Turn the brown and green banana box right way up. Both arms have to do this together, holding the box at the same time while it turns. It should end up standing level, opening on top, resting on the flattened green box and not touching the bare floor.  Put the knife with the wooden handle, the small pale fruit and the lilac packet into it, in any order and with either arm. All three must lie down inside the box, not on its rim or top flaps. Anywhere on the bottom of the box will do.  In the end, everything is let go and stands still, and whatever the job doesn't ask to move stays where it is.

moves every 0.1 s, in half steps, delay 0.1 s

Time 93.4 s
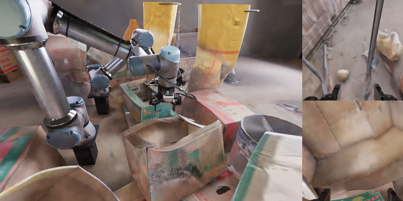C532 R518613405499598520400499499088 L578670601540574555565519427055

L506630614539512507500
L497612592533510506500
L494586566526508505500
L493558541516504504500
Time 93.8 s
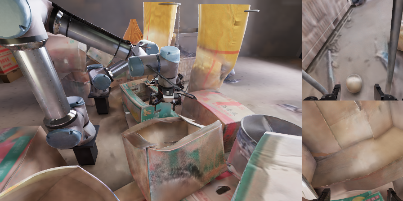C532 R518613405499598520400499499088 L579685614541565564561532428055

L495534524510502501500
L497520512
L498512504
L498508500
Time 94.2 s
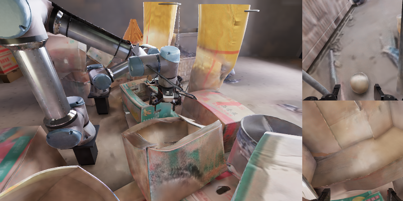C532 R518613405499598520400499499088 L579688617541563566560536429055

L498506500
hold
hold
hold
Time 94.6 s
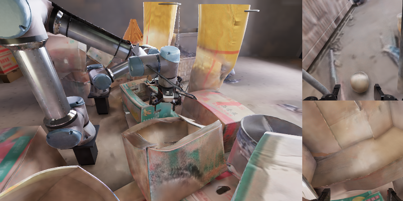C532 R518613405499598520400499499088 L579689617541563566560536429055

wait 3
L507504505497502496500
L512512514495504491500
L518518518492506487500
L521522523490508485500
L521524525492506485495
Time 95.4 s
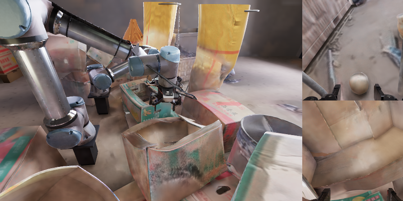C532 R518613405499598520400499499088 L580691619545563564560532427055

L519522525494506487495
L517522522495504491495
L516520520497502494490
L516520518
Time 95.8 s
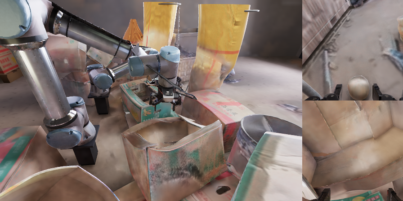C532 R518613405499598520400499499088 L582693622549562561560527425050

L514518516
L512518514
L512518514500500500505
L511514511
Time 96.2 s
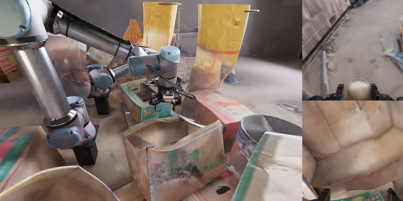C532 R518613405499598520400499499088 L584696624550562561560526424045

L509512509
L505510507500500500493
L505508505500500500488
L504506502500500500478
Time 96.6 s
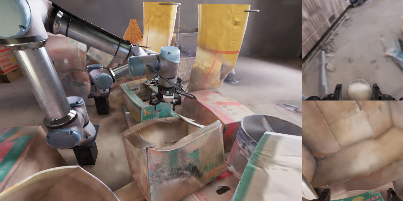C532 R518613405499598520400499499088 L585697625550562561560526424050

L502506500498500500478
L500506500498500502485
L500506500498500502487
L500504500500500502490
